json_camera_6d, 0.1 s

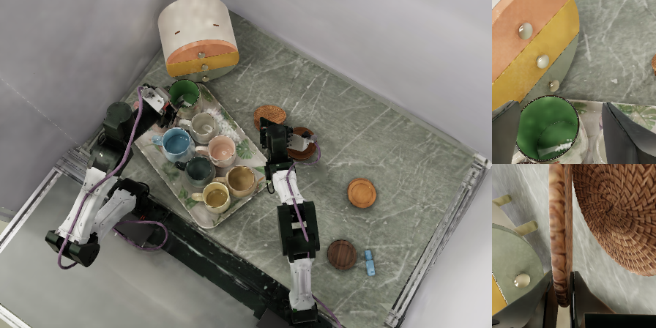R 63 -138 1473, 3 -67 74, -2 74 67, 6. L -195 -182 1201, 64 -68 36, 73 68 -1, 50. Camera 1439, 0 -26 -96
{"right": {"position": [0.063, -0.138, 1.473], "rotation": [0.999, 0.038, -0.005, -0.025, 0.739, 0.673], "gripper": 0.006}, "left": {"position": [-0.195, -0.182, 1.201], "rotation": [0.235, -0.269, -0.934, 0.731, 0.683, -0.012], "gripper": 0.050}}

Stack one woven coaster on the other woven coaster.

{"right": {"position": [0.061, -0.128, 1.484], "rotation": [0.999, 0.035, -0.004, -0.023, 0.740, 0.672], "gripper": 0.000}, "left": {"position": [-0.171, -0.155, 1.221], "rotation": [0.344, -0.166, -0.924, 0.543, 0.838, 0.051], "gripper": 0.027}}
